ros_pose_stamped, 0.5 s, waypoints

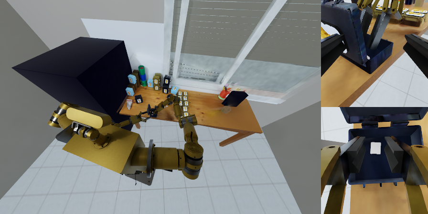R 487 -26 55, -8 55 -83, 99 15 0, 28. L 425 2 87, 74 -63 -22, -65 -76 0, 80. Camera -88 -302 1031, 57 17 -80, 30 -95 0
right_pose: {position: {x: 0.4868, y: -0.0259, z: 0.0552}, orientation: {x: -0.622, y: -0.727, z: -0.190, w: 0.221}}
right_gripper: {position: 0.0285}
left_pose: {position: {x: 0.4246, y: 0.0023, z: 0.0868}, orientation: {x: 0.733, y: -0.272, z: 0.586, w: 0.216}}
left_gripper: {position: 0.0803}

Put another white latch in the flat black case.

right_pose: {position: {x: 0.5682, y: -0.0951, z: 0.0708}, orientation: {x: -0.737, y: -0.622, z: -0.202, w: 0.171}}
right_gripper: {position: 0.0441}
left_pose: {position: {x: 0.4244, y: 0.0023, z: 0.0866}, orientation: {x: 0.733, y: -0.272, z: 0.585, w: 0.216}}
left_gripper: {position: 0.0816}
